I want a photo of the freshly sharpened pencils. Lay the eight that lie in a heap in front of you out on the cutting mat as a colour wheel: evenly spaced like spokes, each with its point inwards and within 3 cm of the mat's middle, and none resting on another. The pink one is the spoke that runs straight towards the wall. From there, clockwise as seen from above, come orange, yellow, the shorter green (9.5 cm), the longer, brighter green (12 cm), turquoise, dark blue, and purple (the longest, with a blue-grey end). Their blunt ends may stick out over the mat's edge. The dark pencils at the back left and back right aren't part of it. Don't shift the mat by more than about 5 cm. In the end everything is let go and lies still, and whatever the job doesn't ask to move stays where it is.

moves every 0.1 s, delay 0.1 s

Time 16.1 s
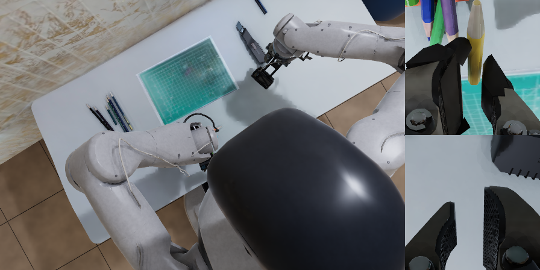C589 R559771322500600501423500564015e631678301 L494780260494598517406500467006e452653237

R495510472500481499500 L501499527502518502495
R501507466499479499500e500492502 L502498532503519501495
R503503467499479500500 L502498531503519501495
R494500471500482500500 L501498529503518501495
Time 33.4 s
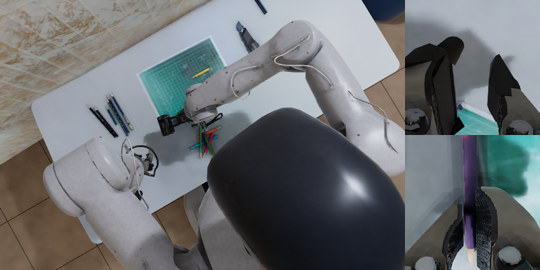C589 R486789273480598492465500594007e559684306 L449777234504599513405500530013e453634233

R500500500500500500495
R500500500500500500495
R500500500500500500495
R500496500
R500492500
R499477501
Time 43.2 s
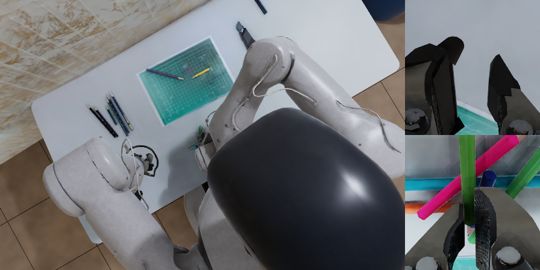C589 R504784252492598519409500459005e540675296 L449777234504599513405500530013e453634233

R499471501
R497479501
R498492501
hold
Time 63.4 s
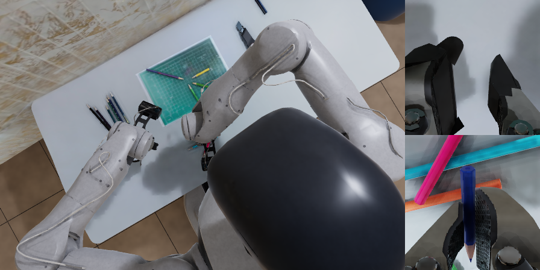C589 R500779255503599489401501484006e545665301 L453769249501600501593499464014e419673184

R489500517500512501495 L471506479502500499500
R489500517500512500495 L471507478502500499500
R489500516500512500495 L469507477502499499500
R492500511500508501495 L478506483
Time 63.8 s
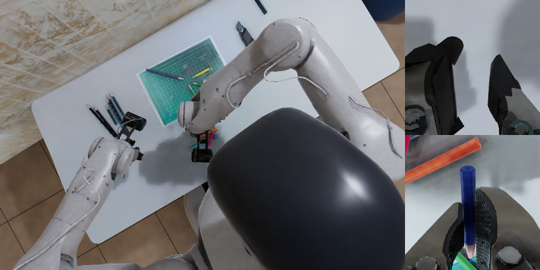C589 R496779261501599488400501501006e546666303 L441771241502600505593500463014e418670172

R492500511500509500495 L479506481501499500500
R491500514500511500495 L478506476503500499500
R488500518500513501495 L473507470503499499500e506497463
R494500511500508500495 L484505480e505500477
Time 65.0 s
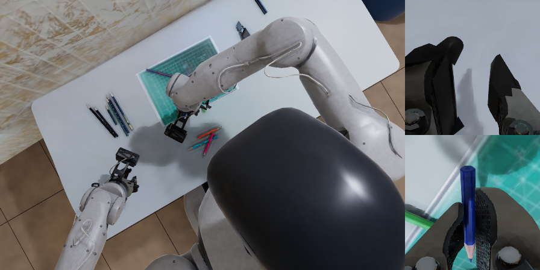C589 R485779278495599490411500546006e548668304 L441775219508597522594500465014e424664144

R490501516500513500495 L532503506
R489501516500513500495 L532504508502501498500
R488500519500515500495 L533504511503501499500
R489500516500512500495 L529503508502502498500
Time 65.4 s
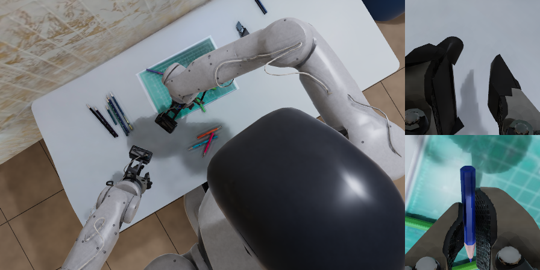C589 R480779286493599491422500562006e549672304 L452776223509596526594501466014e423667148

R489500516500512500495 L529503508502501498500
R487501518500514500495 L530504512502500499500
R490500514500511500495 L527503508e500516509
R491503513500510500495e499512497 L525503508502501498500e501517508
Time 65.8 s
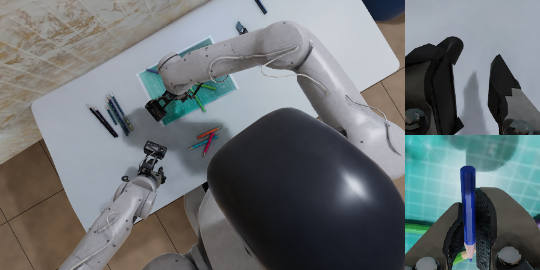C589 R476778293491599492434500575006e548674303 L463777228511595529594500465014e421672154

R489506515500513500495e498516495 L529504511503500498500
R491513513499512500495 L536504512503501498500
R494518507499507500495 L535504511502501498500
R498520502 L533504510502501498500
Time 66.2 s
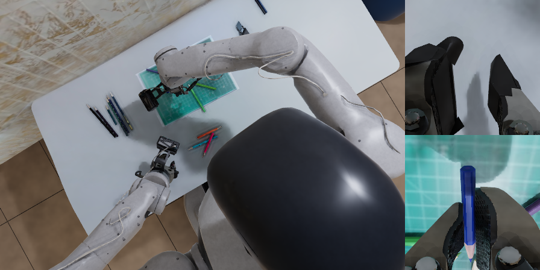C589 R472781298490599494446500584006e547679301 L474779233512594533594500465014e422679160

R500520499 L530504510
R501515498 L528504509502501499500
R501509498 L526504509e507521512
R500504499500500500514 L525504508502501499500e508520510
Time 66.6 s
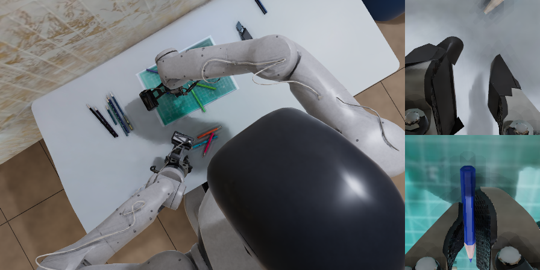C589 R472788299490599494448500585006e545683298 L485780238513592536593500464014e423687168

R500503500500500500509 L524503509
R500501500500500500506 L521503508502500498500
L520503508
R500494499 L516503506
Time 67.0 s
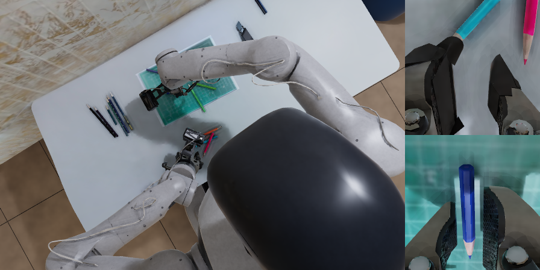C589 R471788299490599494448500585015e545683298 L494781242515591539593500464014e426694173

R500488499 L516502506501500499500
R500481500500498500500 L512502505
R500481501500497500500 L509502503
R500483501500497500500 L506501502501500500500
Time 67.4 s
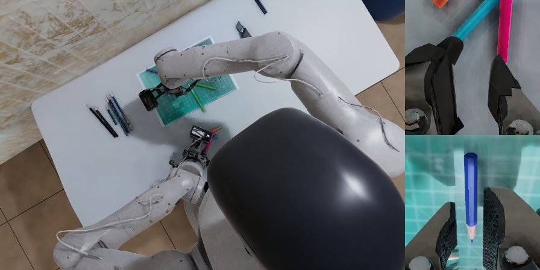C589 R472783298491599494446500584015e546681300 L500781244516590540593499464014e428697177

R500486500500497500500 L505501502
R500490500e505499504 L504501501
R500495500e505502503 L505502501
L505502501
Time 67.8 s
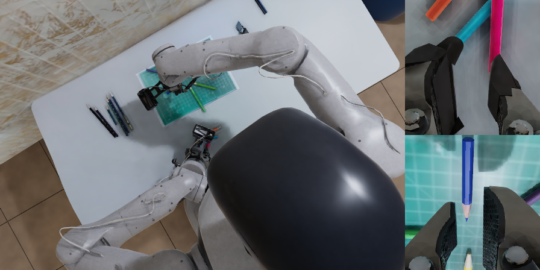C589 R471778299491599494444500583015e547678301 L502781246516590541594500465014e429699178

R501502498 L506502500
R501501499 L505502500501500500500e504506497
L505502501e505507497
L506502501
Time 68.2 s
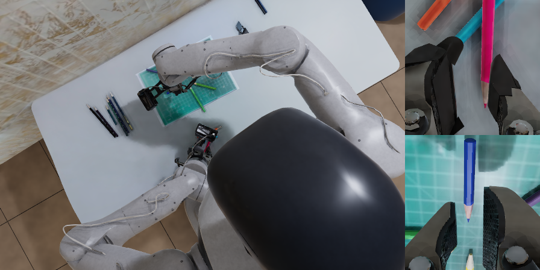C589 R471778299491599493444500583015e547679301 L504782246516589542593500465014e430701179

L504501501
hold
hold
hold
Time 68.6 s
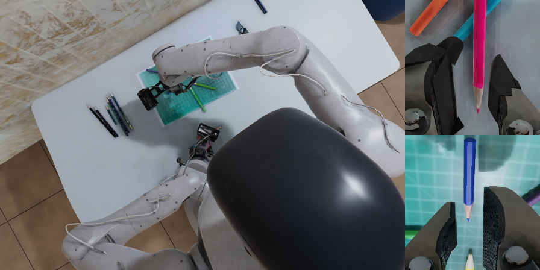C589 R472778299491599493444500583015e547679301 L505782247516589542593500465014e431702179

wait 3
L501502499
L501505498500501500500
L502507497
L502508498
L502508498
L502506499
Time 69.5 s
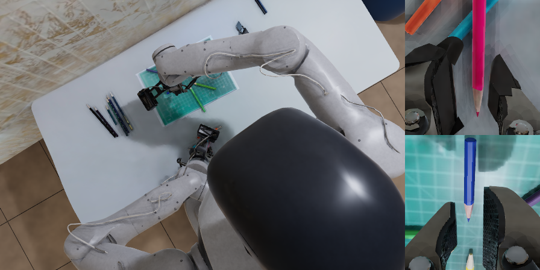C589 R472778299491599493444500583015e547679301 L505785246516589542593500464014e431703179

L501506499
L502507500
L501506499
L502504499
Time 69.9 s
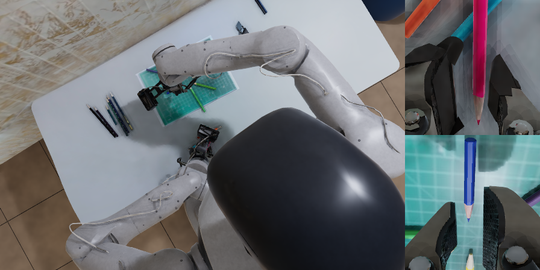C589 R472778299491599493444500583015e547679301 L505787246516589542593500464014e432704179

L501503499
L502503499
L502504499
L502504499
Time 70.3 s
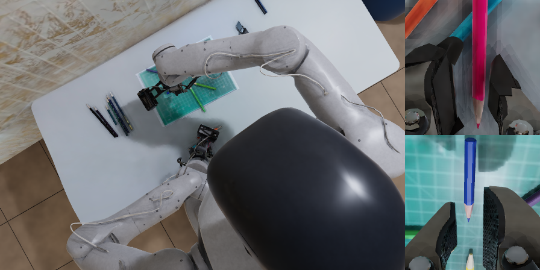C589 R472778299491599493444500583015e547679301 L505788246516589542593500464014e432704179

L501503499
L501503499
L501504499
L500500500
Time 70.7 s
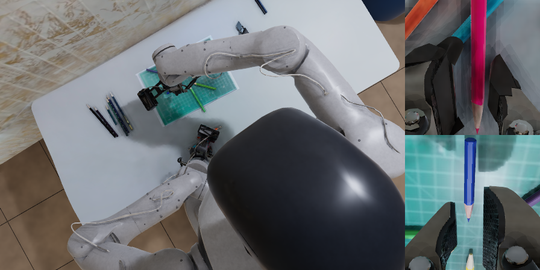C589 R472778299491599493444500583015e547679301 L505789247516589542593500464014e433705179

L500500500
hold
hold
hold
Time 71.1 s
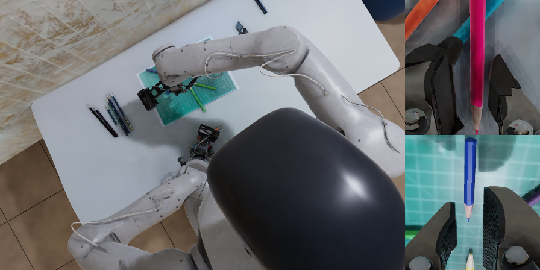C589 R472778299491599493444500583015e547679301 L505789247516589542593500464014e433705179

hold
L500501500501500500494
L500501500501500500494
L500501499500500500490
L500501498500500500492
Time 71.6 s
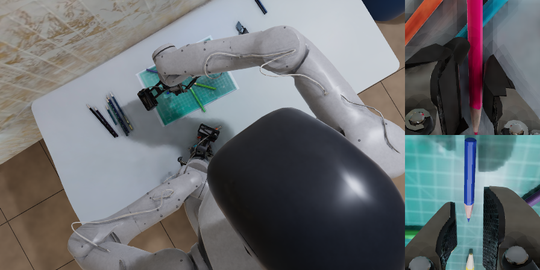C589 R472778299491599493444500583015e547679301 L505789247516589543593500464007e433705179

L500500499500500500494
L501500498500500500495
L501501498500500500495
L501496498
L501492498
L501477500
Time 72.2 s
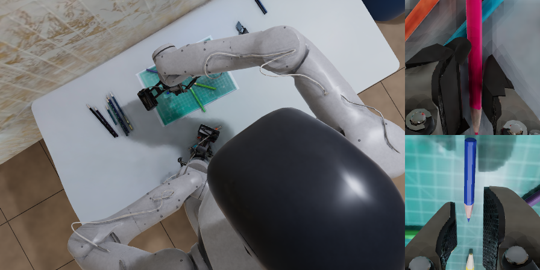C589 R472778299491599493444500583015e547679301 L505789246516589542593500464006e432704179

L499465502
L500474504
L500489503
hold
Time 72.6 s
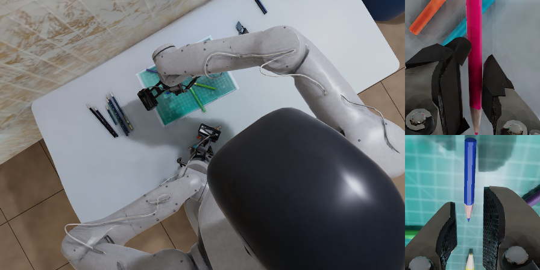C589 R472778299491599493444500583015e547679302 L506780247516589542593500464006e430701179

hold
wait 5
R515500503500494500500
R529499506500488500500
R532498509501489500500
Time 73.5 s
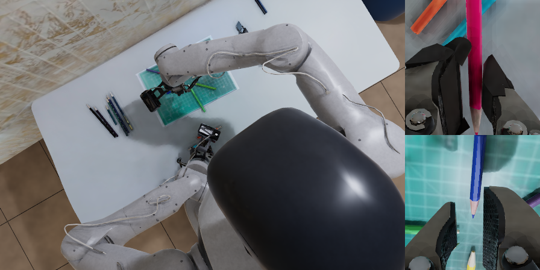C589 R475779299491599492438501579015e550678303 L505779247516589543593500464006e430701179

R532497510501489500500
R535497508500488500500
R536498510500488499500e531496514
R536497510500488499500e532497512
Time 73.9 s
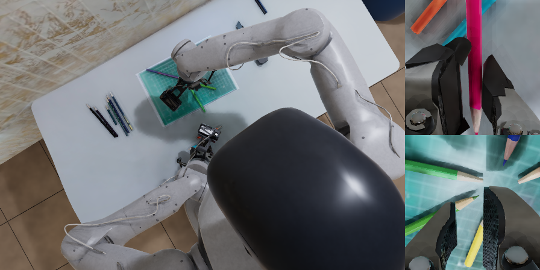C589 R488778302493599492425500567015e560674310 L505779247516589543593500464006e430701179

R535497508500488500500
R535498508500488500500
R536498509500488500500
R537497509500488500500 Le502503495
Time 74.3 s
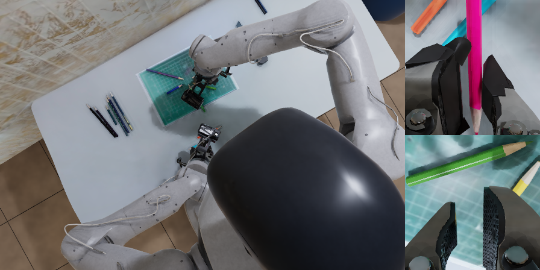C589 R502777305495600492414500551015e572672314 L505779247516589543593500464006e430701179

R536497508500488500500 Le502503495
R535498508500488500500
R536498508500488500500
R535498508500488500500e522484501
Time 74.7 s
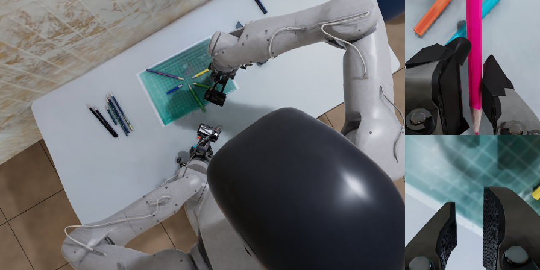C589 R516777309497600491406500534015e584669316 L505779247516589543593501464006e431702179

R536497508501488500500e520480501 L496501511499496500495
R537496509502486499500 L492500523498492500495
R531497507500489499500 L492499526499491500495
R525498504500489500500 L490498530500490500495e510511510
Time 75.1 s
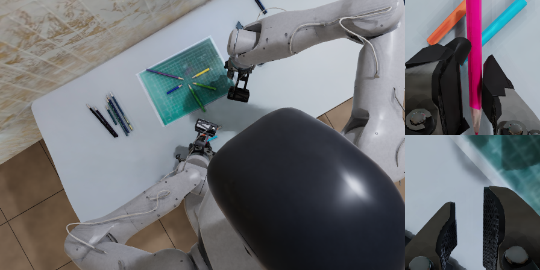C589 R530776312499600492401500515015e592663316 L503779252513590542596500470006e432704181

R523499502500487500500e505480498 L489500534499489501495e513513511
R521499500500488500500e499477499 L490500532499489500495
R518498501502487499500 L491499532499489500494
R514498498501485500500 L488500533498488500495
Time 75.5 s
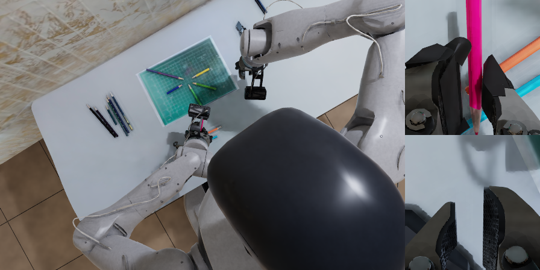C589 R539776313500600493400500497015e595657316 L499779264506591542599500485006e436708186

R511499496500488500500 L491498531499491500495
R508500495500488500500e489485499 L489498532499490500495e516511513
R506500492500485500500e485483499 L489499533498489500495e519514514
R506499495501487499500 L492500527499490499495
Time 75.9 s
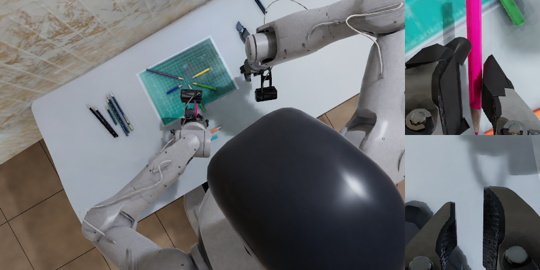C589 R543776311501600493402499478015e594653315 L494779276500592540600500499006e441710193

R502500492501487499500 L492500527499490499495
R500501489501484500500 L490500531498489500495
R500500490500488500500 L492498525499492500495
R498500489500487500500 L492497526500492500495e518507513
